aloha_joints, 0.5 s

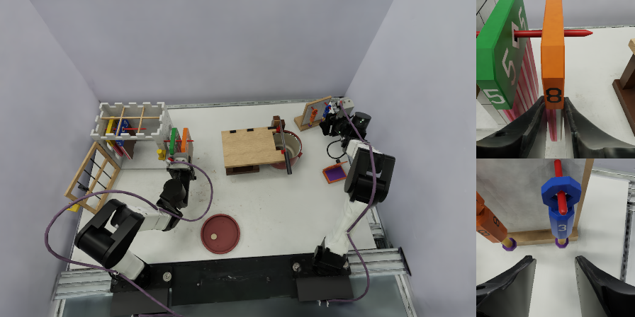R joints -22 124 79 17 -33 -14, 559 -441 89, 90 23 -37, 23 -97 -4, 40. L joints -35 96 27 70 -31 0, 388 146 154, 100 -6 0, -6 -100 0, 14. Camera -99 -21 995, 49 -3 -87, -7 -100 -1
[-0.602, 1.677, 0.467, 1.214, -0.549, 0.002, 0.16, -0.389, 2.173, 1.385, 0.304, -0.577, -0.236, 0.45]

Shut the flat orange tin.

[-0.690, 1.741, 0.529, 1.239, -0.656, 0.018, 0.00, -0.414, 1.979, 1.391, -0.219, -0.502, -0.428, 0.46]
